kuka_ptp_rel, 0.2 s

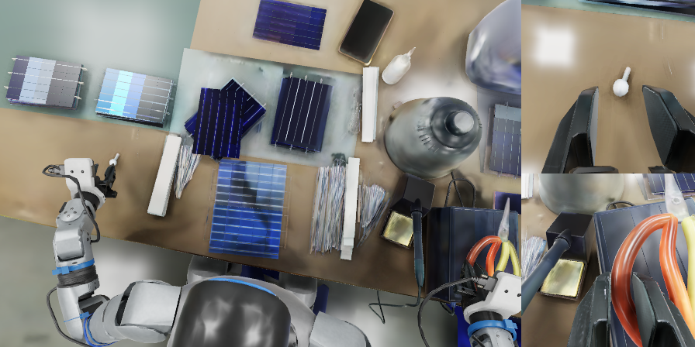R joints 45 -47 -61 -18 55 48 37, 149 -397 157, 78 -6 -63, -9 -100 -2, 15. L joints 23 44 40 -16 -42 51 -14, 210 369 50, 74 14 -66, 19 -98 0, 32. Camera 141 1 864, 15 3 -99, 19 -98 0

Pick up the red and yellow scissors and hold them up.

R: PTP_REL {A1 0.02, A2 0.18, A3 0.06, A4 0.05, A5 -0.01, A6 -0.15, A7 0.20}
R: GRIP(0.0)
L: GRIP(32.7)
